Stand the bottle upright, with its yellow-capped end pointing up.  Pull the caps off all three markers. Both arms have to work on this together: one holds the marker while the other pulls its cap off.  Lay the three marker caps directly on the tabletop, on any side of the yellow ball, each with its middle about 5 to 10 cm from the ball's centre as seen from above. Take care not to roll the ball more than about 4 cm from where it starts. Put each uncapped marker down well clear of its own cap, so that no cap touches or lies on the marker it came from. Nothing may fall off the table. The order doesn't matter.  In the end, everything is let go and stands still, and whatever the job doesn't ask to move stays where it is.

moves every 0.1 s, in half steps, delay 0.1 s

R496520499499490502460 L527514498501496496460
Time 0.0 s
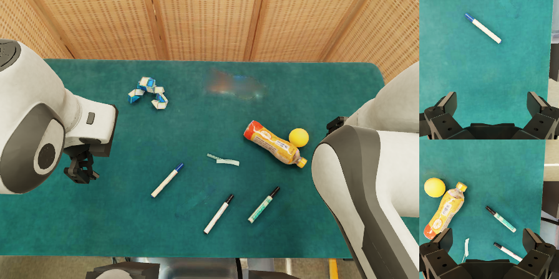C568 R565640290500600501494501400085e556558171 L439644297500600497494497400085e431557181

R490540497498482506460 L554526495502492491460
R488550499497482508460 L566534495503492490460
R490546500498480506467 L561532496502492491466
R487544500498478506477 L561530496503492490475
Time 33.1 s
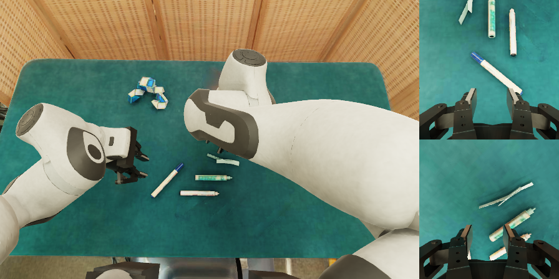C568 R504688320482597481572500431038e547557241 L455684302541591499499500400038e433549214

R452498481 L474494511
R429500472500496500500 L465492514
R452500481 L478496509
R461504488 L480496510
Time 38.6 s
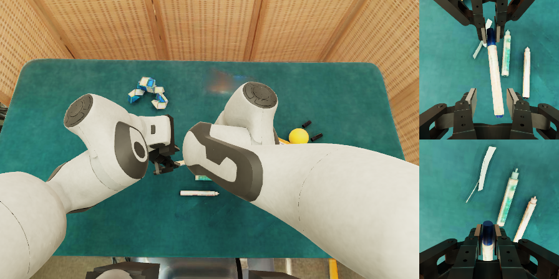C568 R503688311475597495517499401014e549553229 L479680308541591503508500400038e437549218

R514500498500506500490 L512500501
R514500501500506500490 L512500501
R516500499500506500490 L512500501
R516500499500508500490 L512500501499498502500
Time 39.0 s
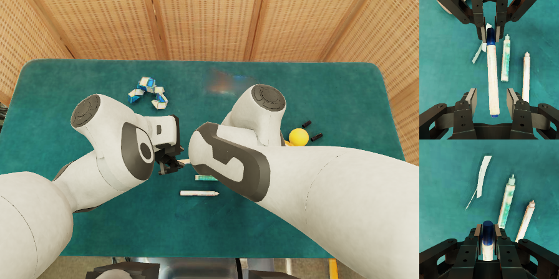C568 R506688311474597496512499401014e550552228 L481680308541591503508500400038e437549218

R508500499 L506500502
hold
hold
hold
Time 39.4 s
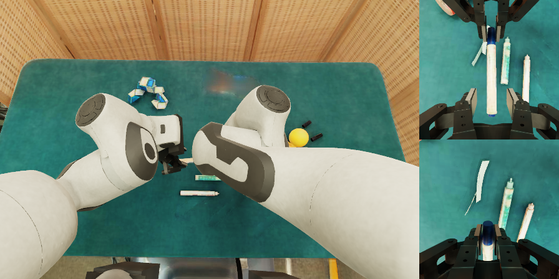C568 R508688311474596497509499400014e550552227 L483680308541591503508500400038e438549219

hold
hold
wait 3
L507516500
L516530499
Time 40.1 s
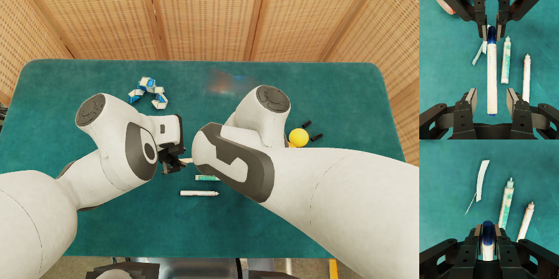C568 R508688311474596497509499400014e550552227 L483681308540592503509500400038e438549220

L520536500
L518528503
L511516506
L509514502
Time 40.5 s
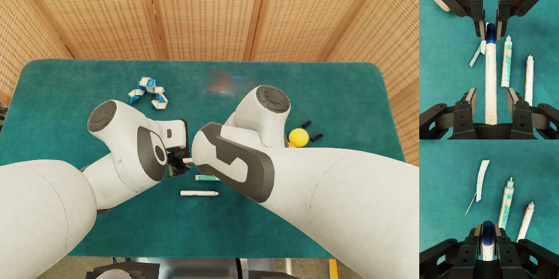C568 R508688311474596497509499400014e550552227 L486687308540592503509500400038e440550226

L509508502501500498462
L506504502501500498462
L503502502501500498466
L502502501500500500475
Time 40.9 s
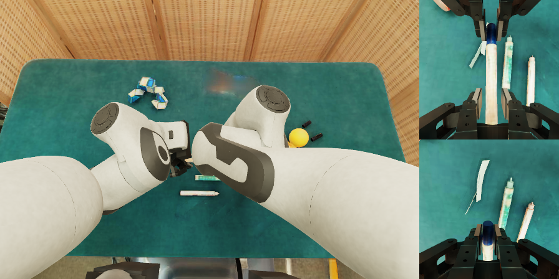C568 R508688310474596497509499400014e550552227 L487688308540591504509500400021e441550228

L502502501500500500484
L502500501500500500486
R507500500 L502500501500500500486
R516500502 L502500501500500500486
R539500502
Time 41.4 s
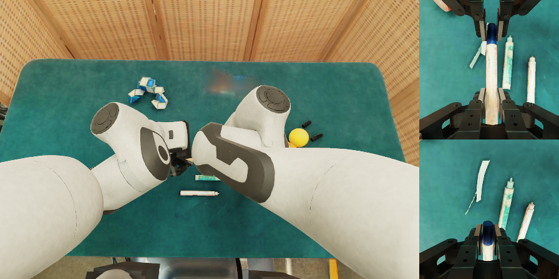C568 R508687311474597497509500400014e551552227 L487688308540591504509500400014e441550228

R559502504
R581502508 L486508502500502500490
R576500509500502500490 L486510505500506500490
R557498508 L492510507500506500490
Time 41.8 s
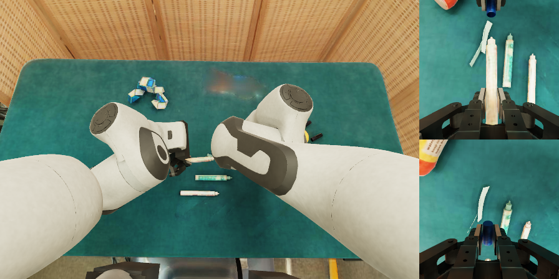C568 R519688312474597498508500400014e553551226 L486689308540592504508500400014e441550228

R561500508500502500490 L491512508500506500490
R568502509 L490514507498506499490
R572500511500502500490 L490516507498506499490
R544500505 L495510506
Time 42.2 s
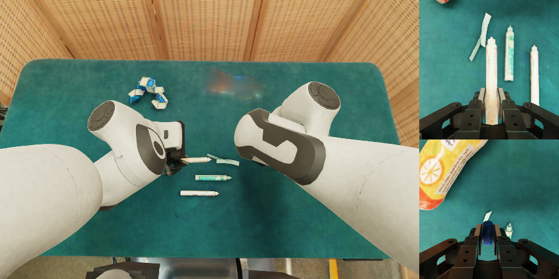C568 R535688314474597499505500400014e556551226 L483692310540592501504500400014e441551232

R541498506499502502490 L496512505501504498490
R551498508 L496516505
R578498513500502500490 L492522507500504500490
R548502509 L498514506
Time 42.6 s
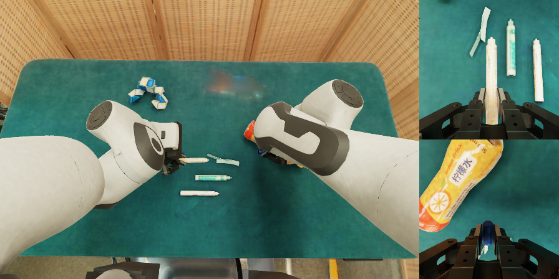C568 R546687316474597500503500400014e558551226 L481695310540592500501500400014e442552236

R540504507499502502490 L501512506
R550502510 L500516503
R578500513499504502490 L498524503501502498490
R548500509 L500514503
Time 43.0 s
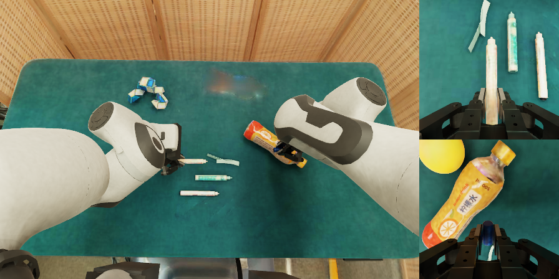C568 R558687317474597500501500400014e560552228 L480699311540592500500500400014e442553239

R538502509 L502510504
R550502510500502500490 L503514502
R578502513 L503520502
R550500507 L503514502
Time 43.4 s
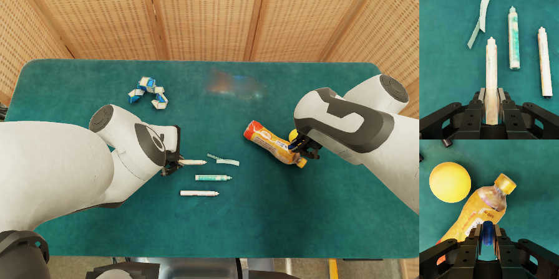C568 R567688319474597501499500400014e562552230 L479701311540591500499500400014e443554242

R538502509499502502490 L505510504
R550506510 L503512502
R577508510500504500490 L504518501
R551506508 L506510502
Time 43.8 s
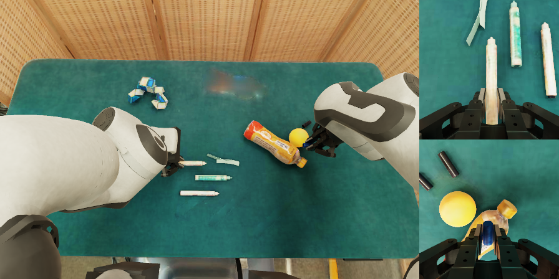C568 R578688321474597501497500400014e564553233 L479704311540592500499500400014e444555245

R528524509500506500490 L506506502
R531544508499512502490 L503508502
R550558510500514500490 L503514502
R534534508502506501490 L505510504
